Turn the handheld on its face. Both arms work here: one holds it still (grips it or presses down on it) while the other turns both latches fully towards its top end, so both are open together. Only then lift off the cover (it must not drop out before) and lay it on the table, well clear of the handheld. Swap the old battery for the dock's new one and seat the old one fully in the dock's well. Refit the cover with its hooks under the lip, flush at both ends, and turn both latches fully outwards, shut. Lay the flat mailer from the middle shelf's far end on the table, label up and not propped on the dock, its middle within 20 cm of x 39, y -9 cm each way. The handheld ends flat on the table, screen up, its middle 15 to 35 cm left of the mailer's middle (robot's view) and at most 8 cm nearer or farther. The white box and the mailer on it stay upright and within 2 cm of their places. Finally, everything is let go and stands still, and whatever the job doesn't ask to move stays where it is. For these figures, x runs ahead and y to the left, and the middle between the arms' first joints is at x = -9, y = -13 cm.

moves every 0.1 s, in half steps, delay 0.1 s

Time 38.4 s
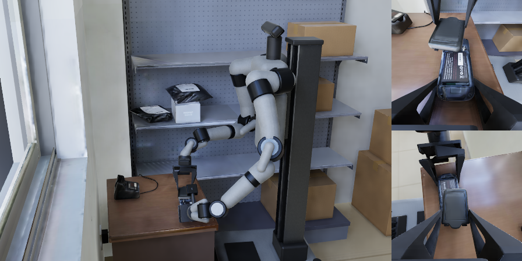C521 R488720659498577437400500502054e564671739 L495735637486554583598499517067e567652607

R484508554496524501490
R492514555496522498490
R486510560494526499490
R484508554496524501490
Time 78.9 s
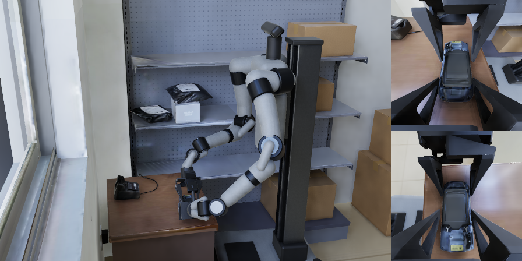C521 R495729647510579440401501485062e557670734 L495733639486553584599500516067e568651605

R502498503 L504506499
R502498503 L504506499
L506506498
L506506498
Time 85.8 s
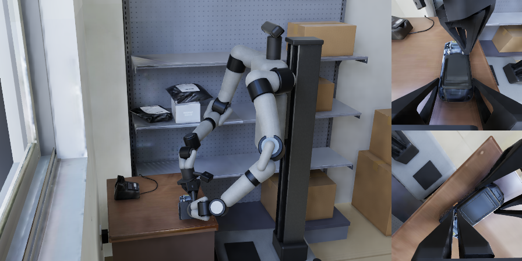C521 R499730654523596486448500415000e530653738 L495733639486553584599501516067e568651606

R507516515500516497500 L504504502
R507516515499534496500 L504504502
R510516513499540493500 L504504502
R511518514499540493500e525516516 L504504502
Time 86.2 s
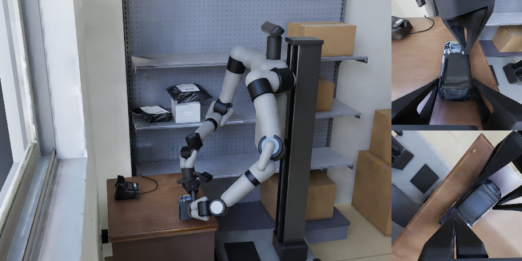C521 R499730654521596480434498424000e533655740 L495733639486553584599501516067e568651606

R510516515499540493500e524516514 L504504502
R507516515499538493500 L504504502
R510516515499538493500 L504504502
R508516514498540494500 L504504502
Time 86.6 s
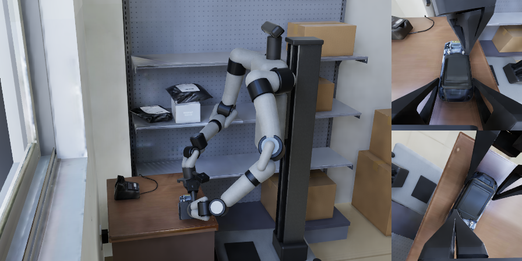C521 R499730653517594472417499445000e537658741 L495733639486553584599501516067e568651606

R507514512499540496500 L504504502
R507514512501540494500 L504504502
R506514511499540496500 L504504502
R503514510499540496500 L504504502
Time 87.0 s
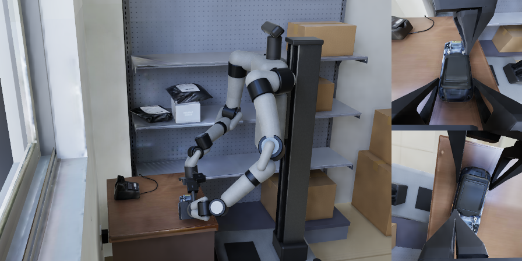C521 R499730653510593466405499469000e543662741 L495733639486553584599501516067e568651606

R503514510500540497500 L504504502
R505514509503540498500 L504504502
R505514509503540498500 L504504502
R505514509503540498500 L504504502
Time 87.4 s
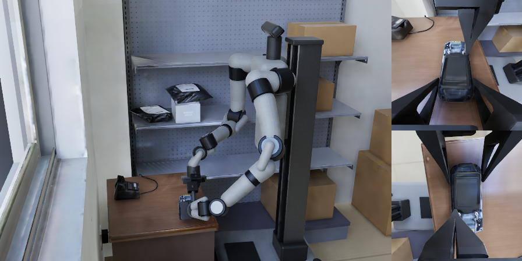C521 R499730653502593464400500496000e550666737 L495733639486553584599501516067e568651606

R505514509503540498500 L504504502
R505514506503540498500 L504504502
R506514508503540498500 L504504502
R508514507503540498500 L504504502
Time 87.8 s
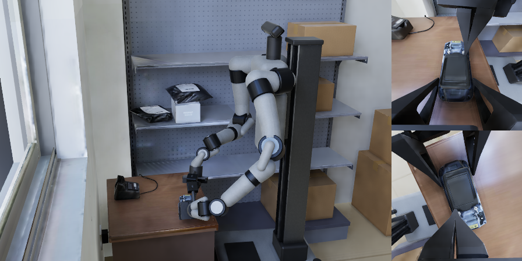C521 R498730653491594466403499523000e556669731 L495733638485553584599501517067e568651606

R508514507503540495500 L504504502
R509514505503524495500e522506473 L504504502e498502501
R509514505503508495500e503500495 L504504502e498502501
R509514508e493498508 L506504501e498502501
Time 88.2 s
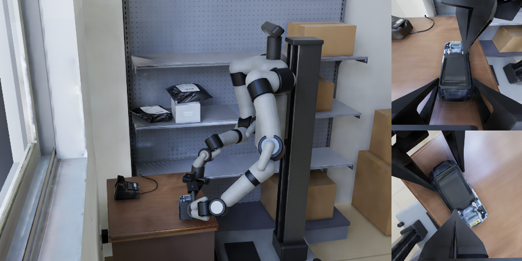C521 R498730653486594469408499540000e561670725 L495733638485553584599501517067e568651606

R509514508503516495500 L506504501
R506514511503516498500e511502489 L504504502e498502501
R511514507502508496500e502500499 L502504503e500502503
R509514508e492498509 L504504502e500502503
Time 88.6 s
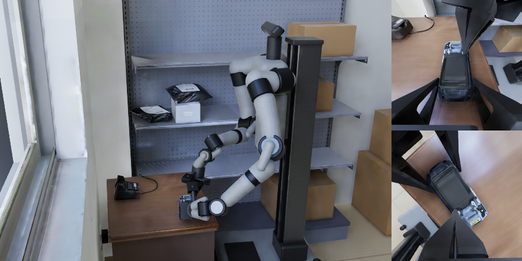C521 R498730653484594471411499546000e560670724 L495733638485553584599501517067e568651606

R509514508e490498510 L504504499e500500500
R509514508e490498510 L506504501e500500500
R506512508505516496500 L506504501
R506512508505516496500e509502483 L504504502e498502501
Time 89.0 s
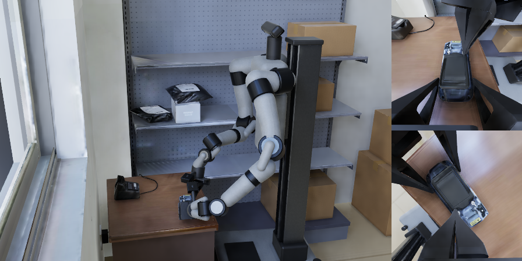C521 R498730653483594471413499549000e559669724 L495733638485553584599501517067e568651606

R511514507503508495500e502500496 L504504502e500502503
R509512508e493500508 L504504502e498502501
R508512507e492498509 L506504501e498502501
R508512507e493498511 L506504501e498502501
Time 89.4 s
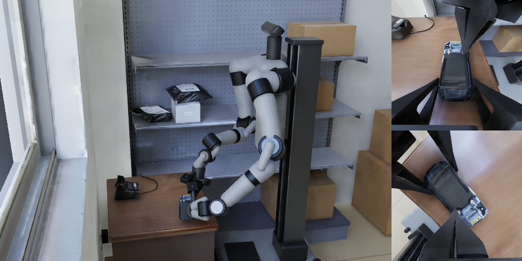C521 R497730653483595473415500552000e558669723 L495733638485553584599501517067e568651606

R506512508e491498512 L504504502e498502501
R505510506503516495500 L504504502
R502506506503516495500 L504504502
R504504502502508496500 L504504502
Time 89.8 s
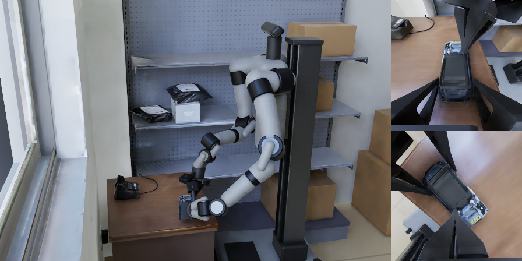C521 R497730653482595475418500557000e557669722 L495733638485553584599501517067e568651606

R496490498 L506504501
R493482495 L506504501
R478478494 L504504502
R470476491 L504504502
